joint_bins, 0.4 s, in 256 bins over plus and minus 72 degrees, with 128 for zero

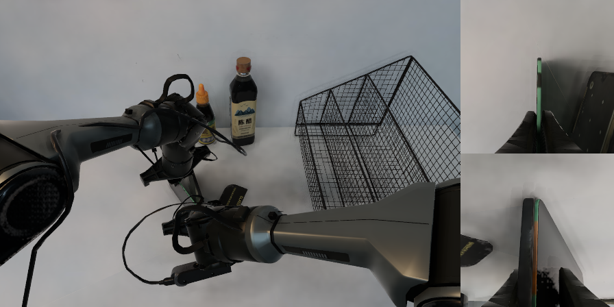R joints 62 122 -77 -60 33 -86, 321 88 54, 61 18 -77, -26 97 2, 22. L joints -29 120 -85 21 54 -75, 405 150 68, 23 22 -95, 58 -81 -5, 2. Camera 16 21 556, 69 1 -73, 0 -100 -2

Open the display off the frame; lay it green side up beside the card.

128 129 128 127 127 129 57 136 133 117 125 131 139 0
